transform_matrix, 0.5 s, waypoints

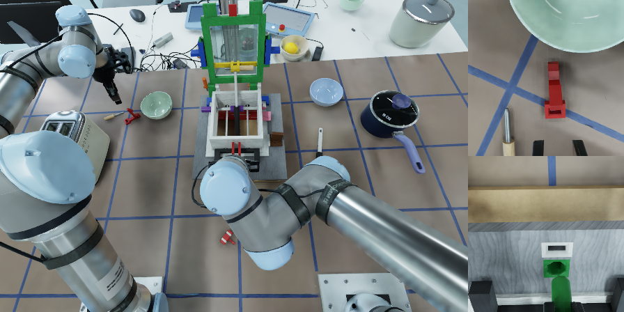R 426 -2 210, 50 -2 -86, 4 100 0, 14. L 744 455 140, -7 15 -99, -88 -47 -1, 21. Camera 182 -28 795, 41 4 -91, -2 -100 -6
right matrix: -0.864 0.037 0.503 0.426 0.033 0.999 -0.017 -0.002 -0.503 0.002 -0.864 0.210; gripper: 0.014
left matrix: 0.464 -0.883 -0.074 0.744 -0.870 -0.470 0.149 0.455 -0.166 -0.005 -0.986 0.140; gripper: 0.021

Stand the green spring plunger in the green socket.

right matrix: -0.864 0.035 0.502 0.432 0.029 0.999 -0.020 -0.003 -0.503 -0.002 -0.864 0.199; gripper: 0.000
left matrix: 0.466 -0.882 -0.075 0.744 -0.869 -0.472 0.148 0.455 -0.166 -0.004 -0.986 0.140
